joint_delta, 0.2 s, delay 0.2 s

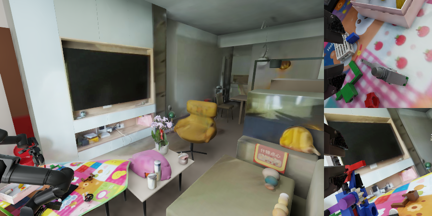R joints -65 -45 135 -127 163 -37 90, 341 -84 192, 91 40 8, -10 41 -91, 17. L joints -75 61 -92 -59 -141 -23 71, 467 426 121, -2 -49 -87, 81 50 -30, 38. Camera -243 -1218 1021, 89 39 -24, 41 -91 0

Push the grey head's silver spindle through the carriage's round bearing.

R500500500500500500500499 L497536479514410646493501
